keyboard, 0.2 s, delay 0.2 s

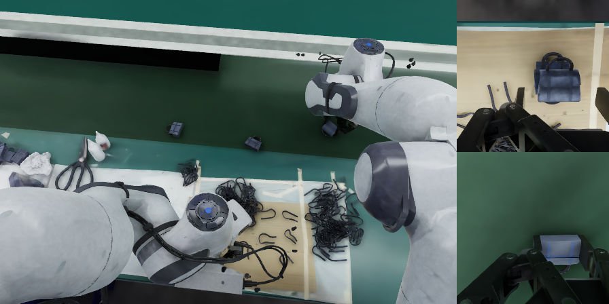R 320 953 588, 1 100 -1, 66 -1 -76, 41. L -37 908 190, 0 100 0, -99 0 11, 75. Camera 966, 0 89 47, 100 0 0

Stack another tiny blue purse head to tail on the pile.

R> a6 r53 s8 e1 x40 L> a6 r46 w21 e1
